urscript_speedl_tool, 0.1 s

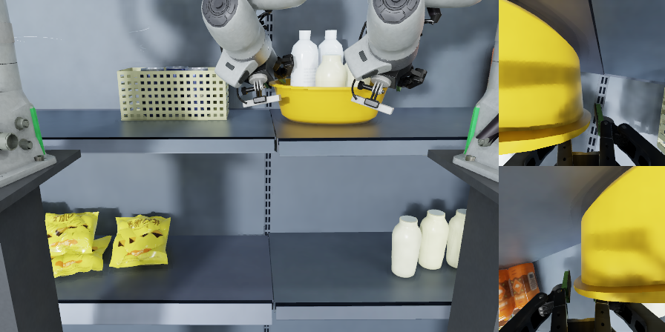R 321 98 957, 29 46 84, -87 -24 43, 33. L 62 100 1045, 33 46 82, -94 24 24, 34. Camera 565, 0 29 96, 100 0 0

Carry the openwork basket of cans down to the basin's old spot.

speedl(in_tool([-0.042, -0.002, -0.053, 0.02, -0.01, -0.01]), a=5) # right
rq_move(158) # right
speedl(in_tool([-0.044, 0.003, -0.058, 0.00, 0.00, 0.00]), a=5) # left
rq_move(158) # left
